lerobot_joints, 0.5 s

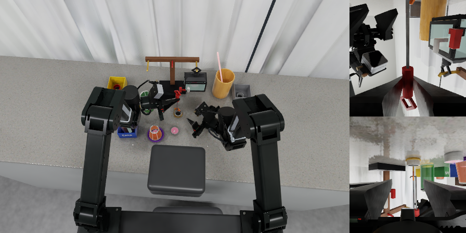R joints 14 138 48 62 -33 -17, 423 -57 58, 58 69 -44, -76 65 1, 57. L joints -9 148 70 76 69 3, 454 16 151, 22 -98 0, 98 22 0, 15. Camera -17 17 920, 45 1 -89, 2 -100 0
{"right_j1.pos": 13.9, "right_j2.pos": 138.2, "right_j3.pos": 48.1, "right_j4.pos": 61.9, "right_j5.pos": -33.2, "right_j6.pos": -16.7, "right_grip.pos": 67, "left_j1.pos": -9.2, "left_j2.pos": 148.4, "left_j3.pos": 70.5, "left_j4.pos": 76.1, "left_j5.pos": 69.0, "left_j6.pos": 2.9, "left_grip.pos": 18}

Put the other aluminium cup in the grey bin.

{"right_j1.pos": 15.4, "right_j2.pos": 143.0, "right_j3.pos": 54.0, "right_j4.pos": 60.5, "right_j5.pos": -35.8, "right_j6.pos": -18.4, "right_grip.pos": 66, "left_j1.pos": -9.1, "left_j2.pos": 149.0, "left_j3.pos": 70.6, "left_j4.pos": 76.5, "left_j5.pos": 69.1, "left_j6.pos": 2.9, "left_grip.pos": 0}
